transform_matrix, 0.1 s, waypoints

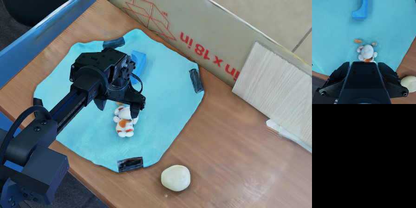R 274 97 79, -2 0 -100, 44 -90 -1, 56. Camera 50 -192 847, 32 28 -90, 66 -75 0
matrix: 0.897 0.441 -0.018 0.274 0.441 -0.898 0.001 0.097 -0.015 -0.009 -1.000 0.079; gripper: 0.056

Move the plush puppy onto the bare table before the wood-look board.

matrix: 0.897 0.441 -0.013 0.275 0.441 -0.898 0.003 0.094 -0.011 -0.008 -1.000 0.066
